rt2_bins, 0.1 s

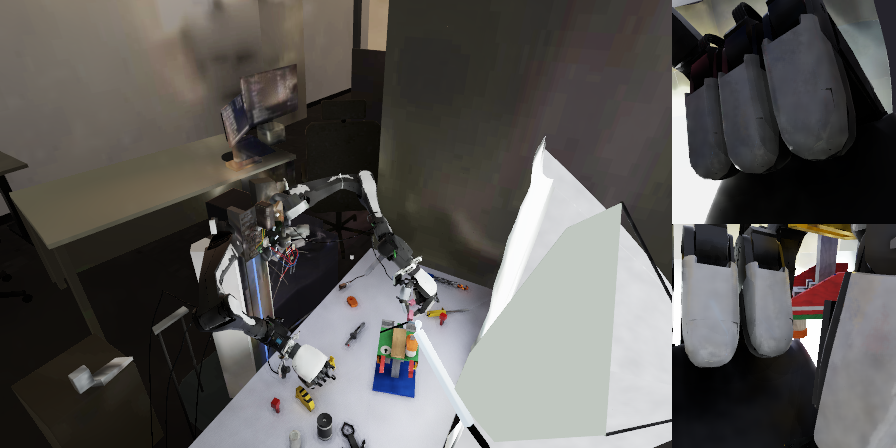R 315 -142 33, 19 70 -68, -97 23 -4, 15, tips 34 94 73, 35 53 77, 22 77 10, 38 76 -3, 52 74 -17. L 489 145 139, 11 -78 -61, 90 34 -27, 14, tips 33 -88 72, 34 -47 74, 21 -71 12, 36 -70 -1, 51 -70 -13. Camera 782 -809 1092, -45 72 -53, 85 53 0

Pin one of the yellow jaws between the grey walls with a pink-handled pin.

0 129 130 133 121 121 136 255 128 128 128 128 128 128 128 128 128 128 128 128 128 128 128 128 128 128 128 128 128 255 128 128 128 128 128 128 128 128 128 128 128 128 128 128 128
